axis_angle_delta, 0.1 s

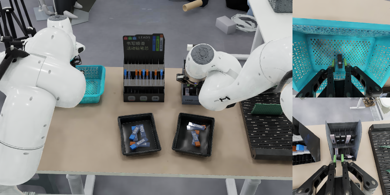R 631 -104 102, 58 -2 -81, -3 -100 0, 15. L 665 409 24, 0 1 -100, 17 -99 -1, 30. Camera -405 53 968, 74 2 -68, 3 -100 0

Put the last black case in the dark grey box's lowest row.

right position: 0.1 0.0 -1.5; gripper: 0.0
left position: 0.1 -0.1 -0.6; rotation: -0.93 -0.25 -0.27 0.3; gripper: 3.0
